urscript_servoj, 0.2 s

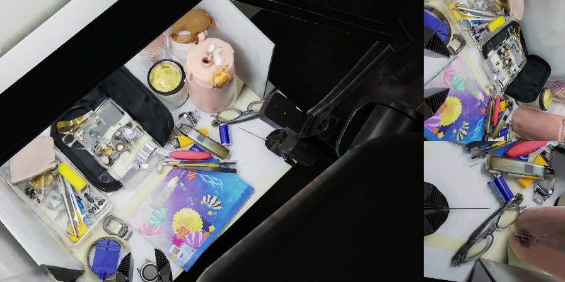R joints 30 -12 6 -111 8 48 18, 235 -229 18, 40 16 -91, 35 -94 -1, 2. L joints 2 56 -72 -107 34 -6 30, 230 111 95, 65 -44 -62, -56 -83 0, 41. Camera 144 26 1007, 17 -16 -97, -68 -74 0
servoj([0.5253, -0.2126, 0.1049, -1.9292, 0.1434, 0.8445, 0.3058]) # right
rq_move(250) # right
servoj([0.0305, 0.9725, -1.2528, -1.8646, 0.5891, -0.0981, 0.5315]) # left
rq_move(143) # left

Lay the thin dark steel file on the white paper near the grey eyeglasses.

servoj([0.5197, -0.2454, 0.1288, -1.9310, 0.0847, 0.8543, 0.2508]) # right
rq_move(229) # right
rq_move(142) # left
